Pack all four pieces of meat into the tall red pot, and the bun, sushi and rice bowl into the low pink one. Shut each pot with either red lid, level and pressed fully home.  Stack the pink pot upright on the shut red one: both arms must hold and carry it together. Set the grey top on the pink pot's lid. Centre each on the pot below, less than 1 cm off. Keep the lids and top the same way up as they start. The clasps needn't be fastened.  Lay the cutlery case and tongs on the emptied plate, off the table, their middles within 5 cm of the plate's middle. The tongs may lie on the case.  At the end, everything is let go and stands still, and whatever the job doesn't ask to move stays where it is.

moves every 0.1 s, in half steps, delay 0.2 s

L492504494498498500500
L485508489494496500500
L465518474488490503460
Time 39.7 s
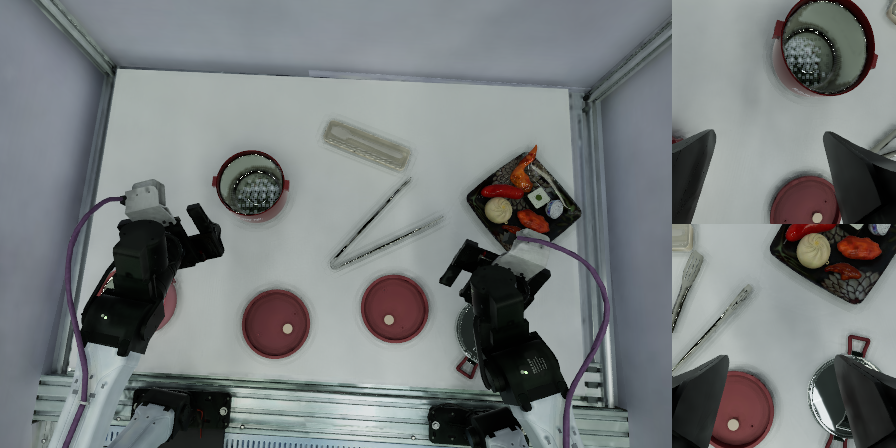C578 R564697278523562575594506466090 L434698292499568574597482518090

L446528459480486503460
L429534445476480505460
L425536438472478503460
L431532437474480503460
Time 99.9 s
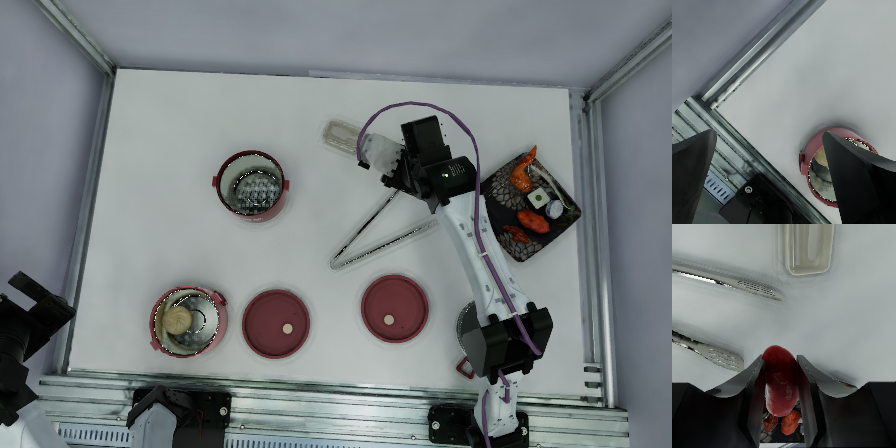C578 R538717322484592536539472588026 L376686253455577545572502569089

R403412521529512529490
R403416519527512529490
R405422519525510529490
R401432517523510529490
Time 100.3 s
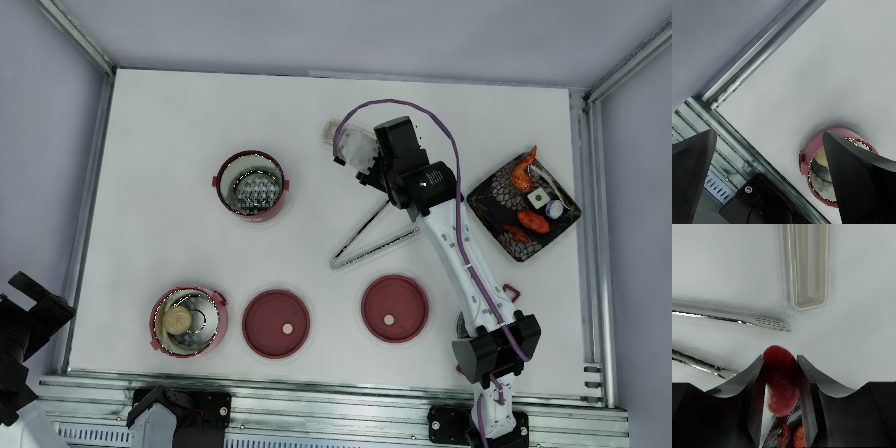C578 R525710323477587544544469584026 L376686253455577545572502569089

R399442517522510531490
R401452519520510531490
R399456519520510533490
R399452521520510535490
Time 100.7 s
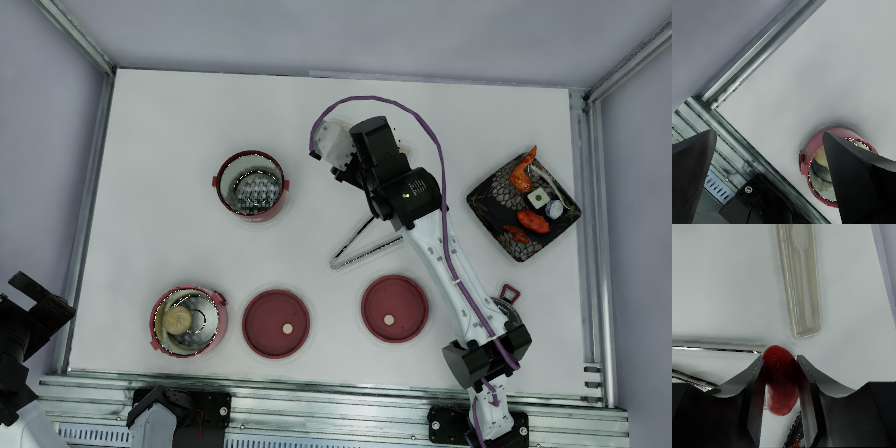C578 R512701323469580551549467581026 L376686253455577545572502569089

R399448521522510537490
R395444523524510541490
R391444521524510543490
R395446523524508543490
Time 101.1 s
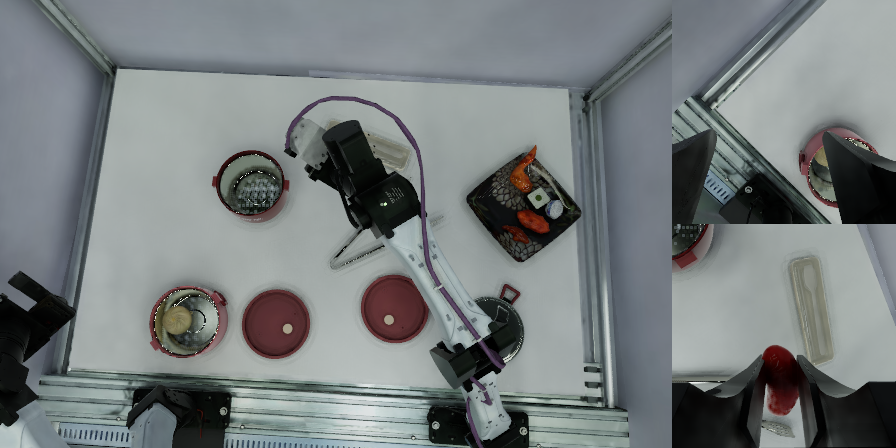C578 R499698323462574556555470578026 L376686253455577545572502569089

R391450523524508545490
R389452523522508547490
R393452523522508547490
R389462519520506549490
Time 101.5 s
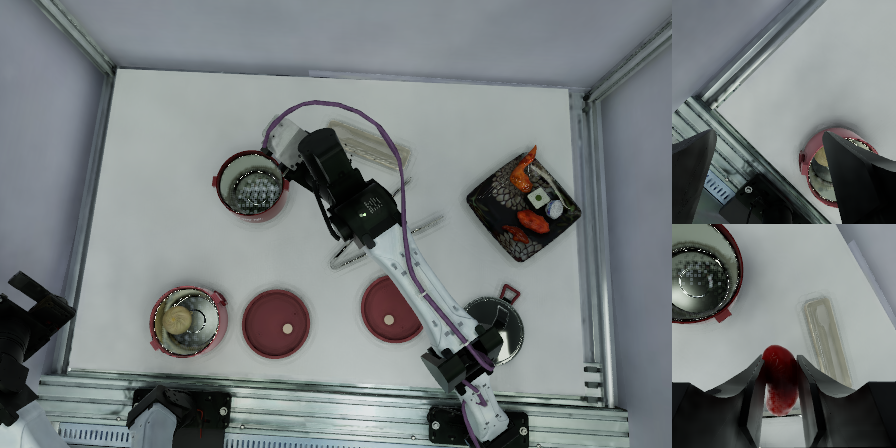C578 R485695323453564561561473575026 L376686253455577545572502569089

R387468520518506549490
R393472519516506547490
R393488517514506545490
R393498517512504545490
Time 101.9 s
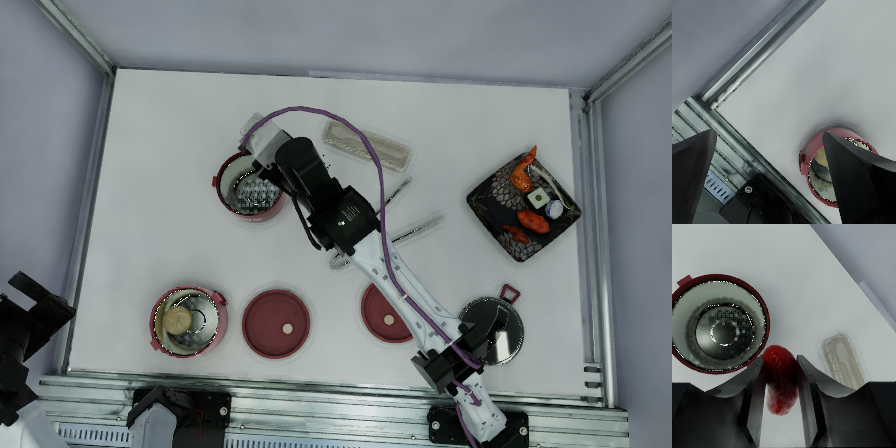C578 R471693324444551565566480572026 L376686253455577545572502569089

R403488515512504545490
R415486514512504543490
R427484514512504539490
R439484513512504533490
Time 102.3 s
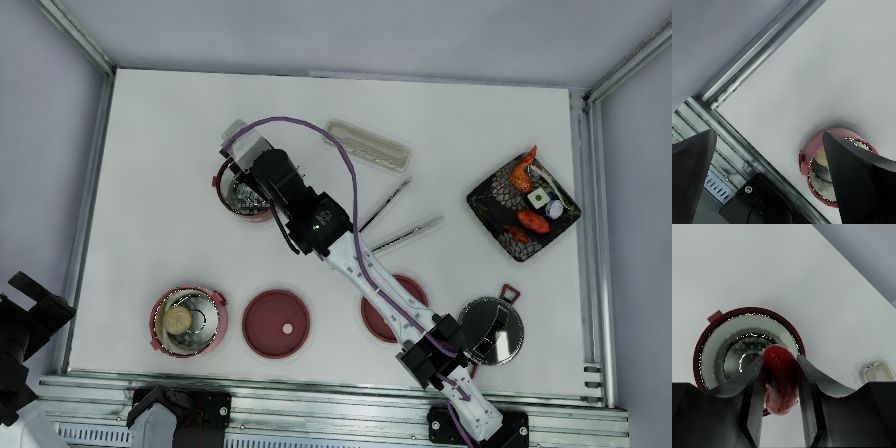C578 R458700325439544566569489572026 L376686253455577545572502569089

R448488511509504530490
R458492508509502524490
R464490508509502522490
R470486507509502520490
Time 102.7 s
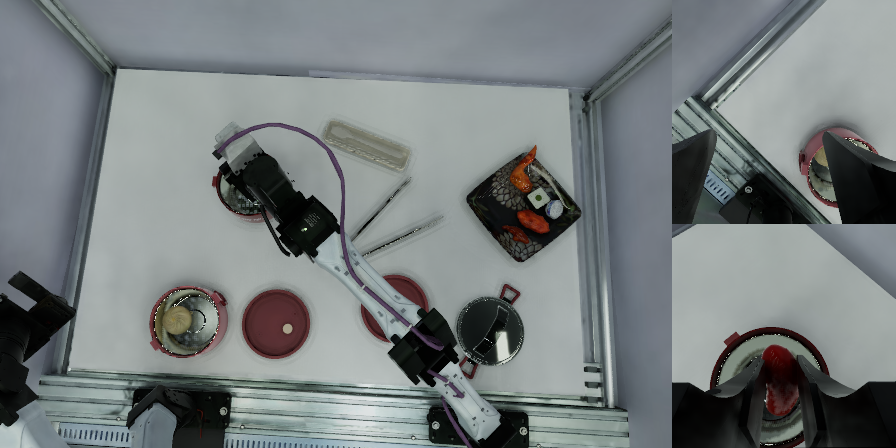C578 R451703326436538566570496571026 L376686253455577545572502569089

R472490505509502518490
R474498503507502516490
R476498501507502514490
R478502501505500512490
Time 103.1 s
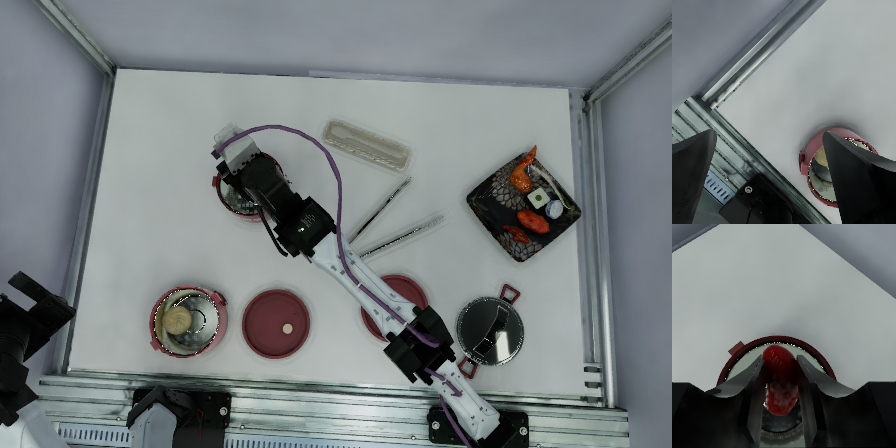C578 R449704326434534567571498570026 L376686253455577545572502569089

R482504501504500510490
R484500501504500510490
R484494501506500510490
R484490501506500510490
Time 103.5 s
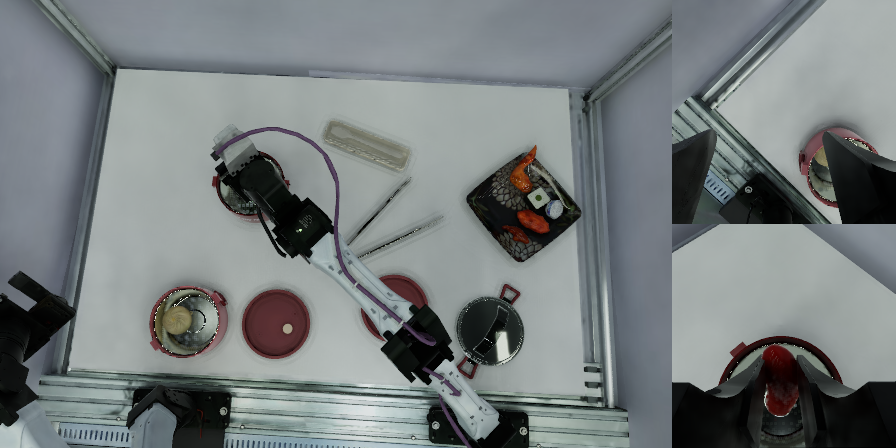C578 R448706326434534567571498570026 L376686253455577545572502569089

R484490501506500510490
R486490501506500510490
R484490501506500510490
R486490501506500510490
R486490501506500510490
R484490501506500510490
R484488501506500510490
R486488501506500510490
R484488501506500510490
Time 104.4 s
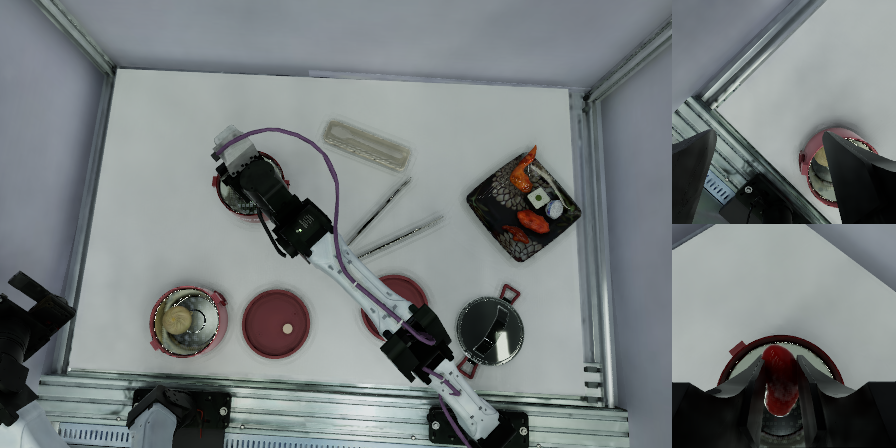C578 R448707326434535567571498570026 L376686253455577545572502569089

R484488501506500510490
R484492501504500510490
R484496501504500508490
R484508501500500506490
R484518501498500504490
R484528499498500502490
R486532499496500500490
R486532497496500500490
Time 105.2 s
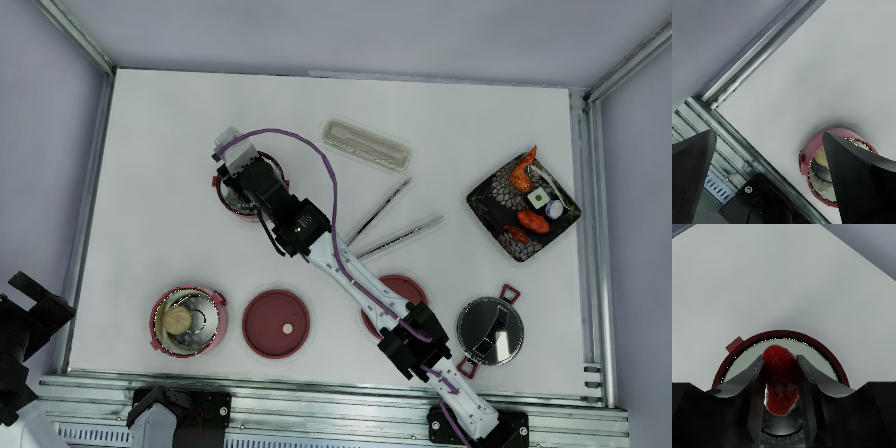C578 R448711327435537566571499570026 L376686253455577545572502569089

R486534497
R484518497500500504490
R484516497500500504490
R484518497
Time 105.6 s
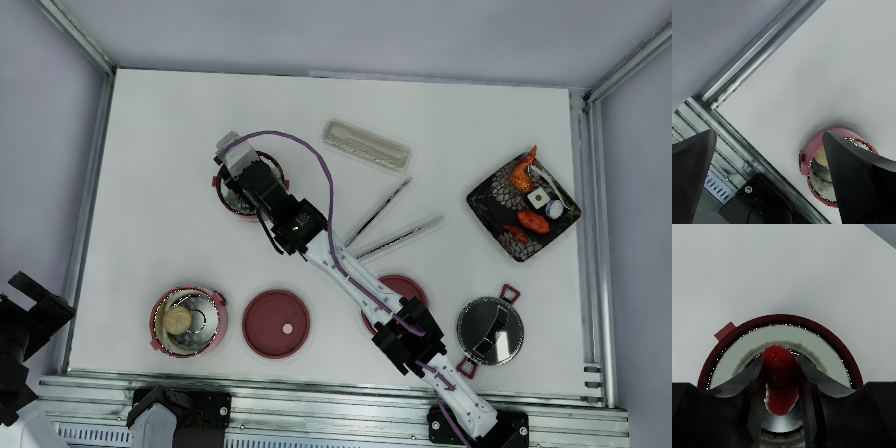C578 R448719326437542565571499570026 L376686253455577545572502569089

R484522499500500504490
R486512499
R486508499
R484502499502500506490
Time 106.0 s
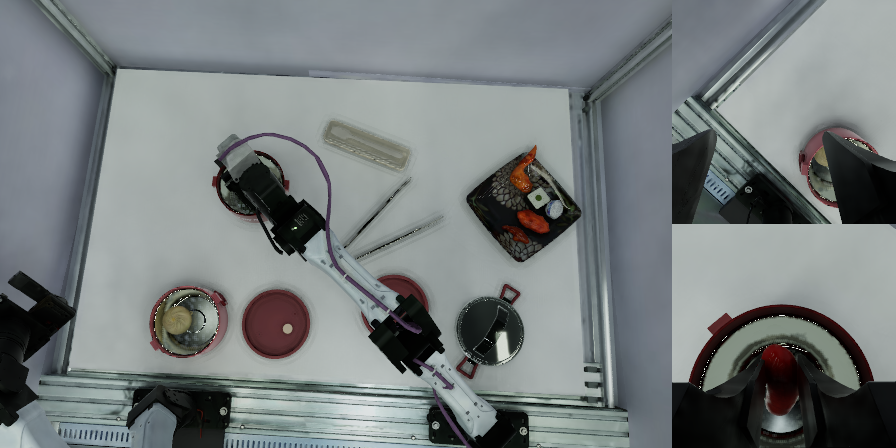C578 R448724326438545564571499570026 L376686253455577545572502569089

R484504499502500506490
R484508499
R484502499502500506490
R484494499504500508490
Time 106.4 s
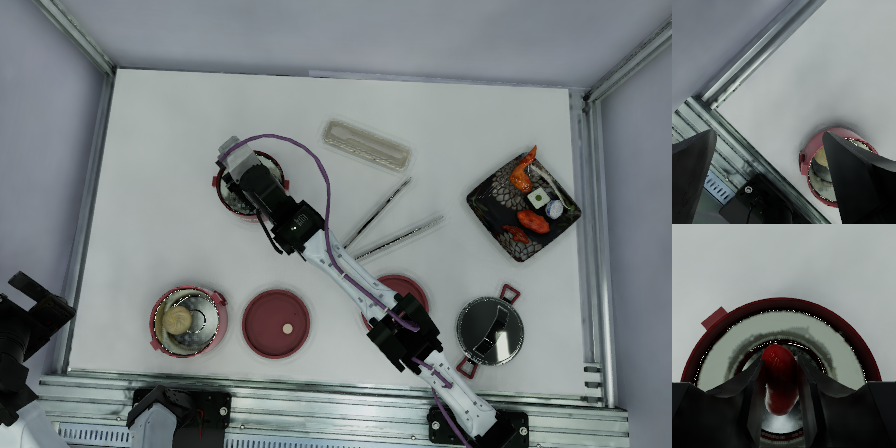C578 R449727326438547563571499570026 L376686253455577545572502569089

R484492499504500508490
R484488499504500508490
R484488499504500508490
R484488501504500508490
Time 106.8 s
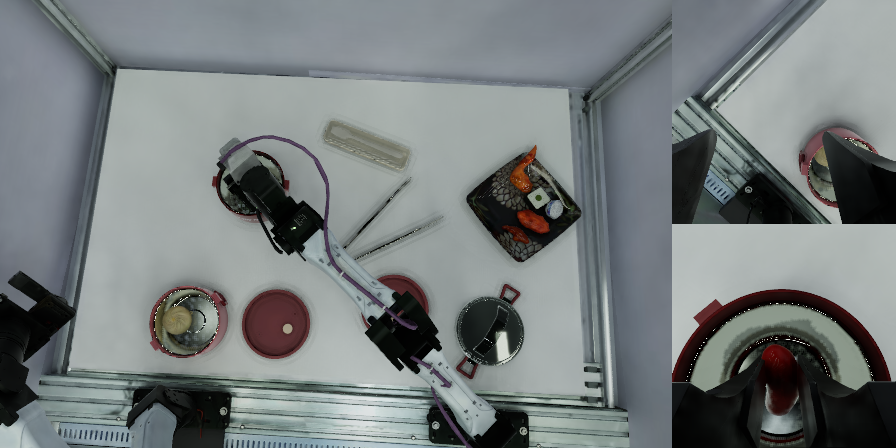C578 R449729326439548563571499570026 L376686253455577545572502569089

R484488501504500508490
R484488499504500508490
R482484499504500508490
R484480501506500508490
R482480501506500510490
R482480501506500510490
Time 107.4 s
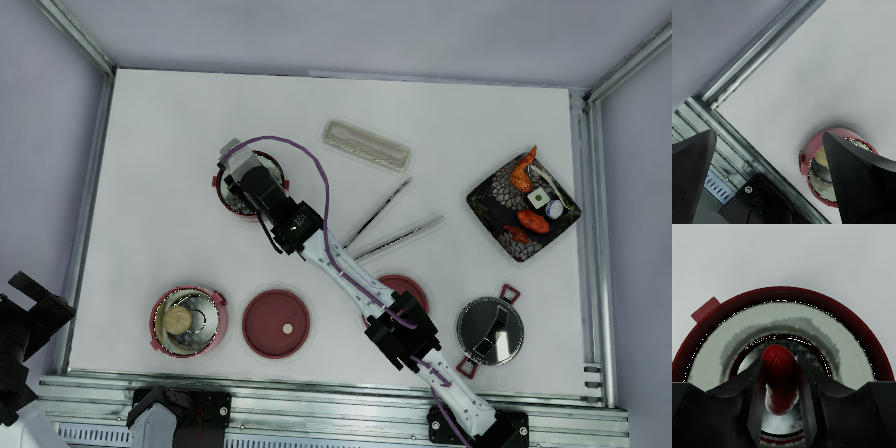C578 R449730326439548563571499570026 L376686253455577545572502569089

R482480501506500510490
R482480501506500510490
R482480501506500510490
R484480501506500508490
R486482503504500508490
R494488502504502506490
R498490504
R500490506
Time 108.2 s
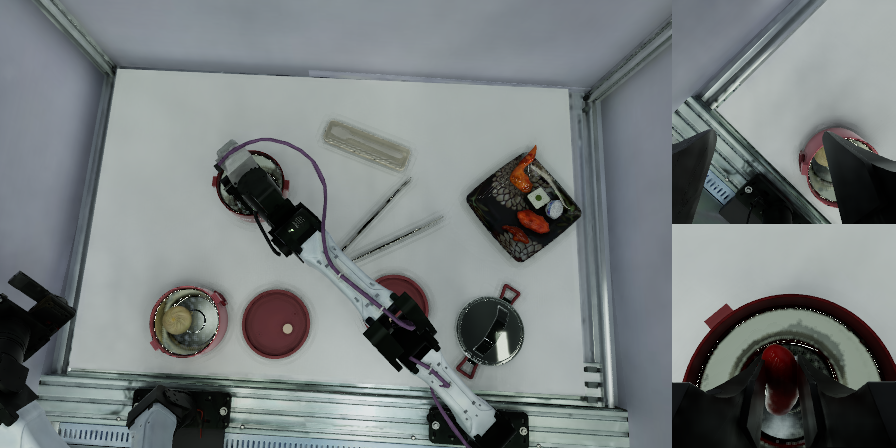C578 R447729325437546563571500571026 L376686253455577545572502569089

R500494504
R502494502
R502496502
R502496502
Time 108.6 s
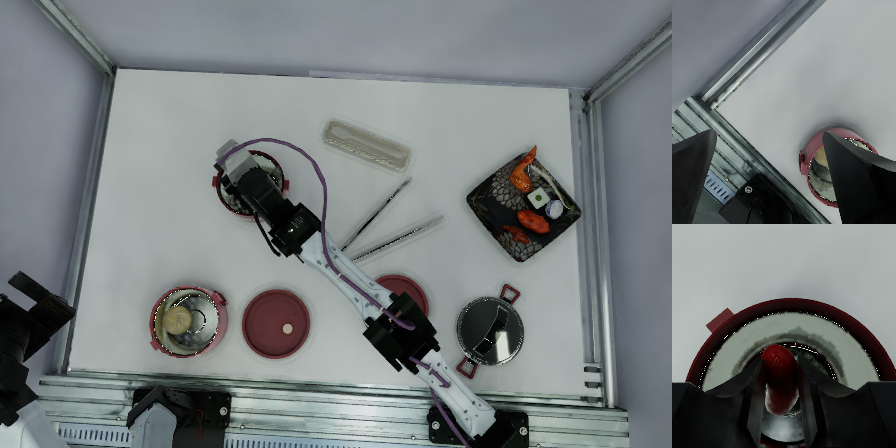C578 R446729326437545564571500570026 L376686253455577545572502569089

R502494502
R502494502
R502494502
R502494502
R502494502
R502494502
R502494502500500500514
R500492502500500500513
